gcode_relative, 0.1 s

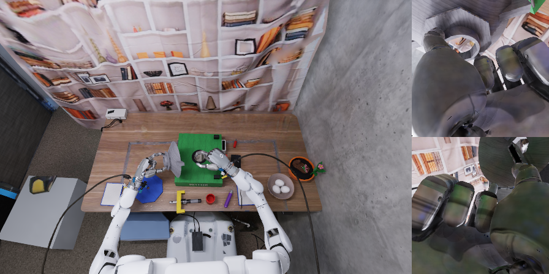R 504 15 275, 18 87 -46, -78 -15 -60, 34, tips -52 -141 232, -48 -182 231, -19 -137 132, 1 -142 128, 18 -151 119. L 511 200 223, 27 -91 -30, 96 23 16, 63, tips -86 129 223, -88 207 222, -42 139 132, -21 145 131, -2 149 119. Camera 58 -13 1304, 49 -2 -87, -1 -100 1

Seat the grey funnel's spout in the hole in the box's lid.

T1 G91 G1 X-0.8 Y10.1 Z2.0 A2.7 B-0.3 C0.9 S35.7
T2 G91 G1 X-0.5 Y-9.6 Z5.8 A-2.5 B-1.0 C0.3 S19.4
